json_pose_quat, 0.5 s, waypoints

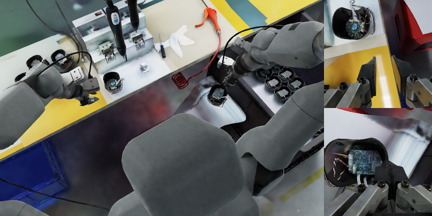R 346 -431 85, 24 14 -96, 50 -87 0, 4. L 538 14 107, 18 -39 -90, -96 13 -25, 21. Camera -74 93 1089, 40 -24 -88, -51 -86 0
{"right": {"position": [0.346, -0.431, 0.085], "rotation": [0.036, -0.957, -0.255, -0.133], "gripper": 0.004}, "left": {"position": [0.538, 0.014, 0.107], "rotation": [0.057, 0.625, -0.749, 0.212], "gripper": 0.021}}

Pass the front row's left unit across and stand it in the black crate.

{"right": {"position": [0.288, -0.587, 0.081], "rotation": [0.011, -0.986, -0.099, -0.135], "gripper": 0.000}, "left": {"position": [0.657, 0.106, 0.091], "rotation": [0.073, 0.734, -0.627, 0.250], "gripper": 0.022}}
